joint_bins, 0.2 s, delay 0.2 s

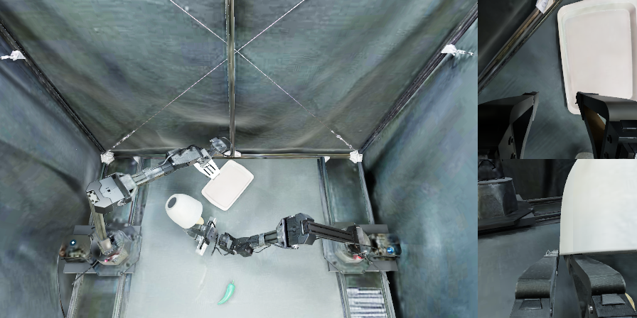R joints 0 50 1 27 -55 -16, 74 189 59, 36 93 -1, 93 -36 0, 4. L joints 38 18 -1 6 60 -10, 306 110 114, 19 -11 -98, -71 -70 -6, 44. Camera -227 -5 1251, 46 -2 -89, -1 -100 2

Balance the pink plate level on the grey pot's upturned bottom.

127 128 128 128 128 128 0 132 137 127 115 122 131 180
